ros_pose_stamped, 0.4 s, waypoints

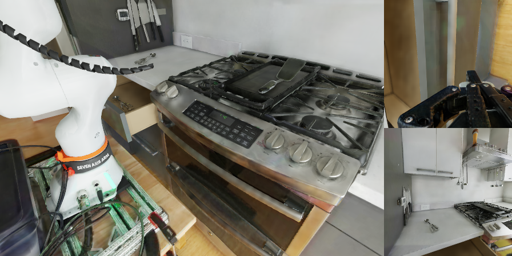R 92 475 -49, 69 2 -72, -72 -2 -69, 0. Camera -56 -513 371, 55 60 -59, 73 -69 -2
pose: {position: {x: 0.0924, y: 0.4750, z: -0.0491}, orientation: {x: -0.664, y: 0.648, z: -0.258, w: 0.269}}
gripper: {position: 0.0000}

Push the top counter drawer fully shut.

pose: {position: {x: 0.1205, y: 0.4860, z: -0.1002}, orientation: {x: -0.643, y: 0.638, z: -0.301, w: 0.297}}
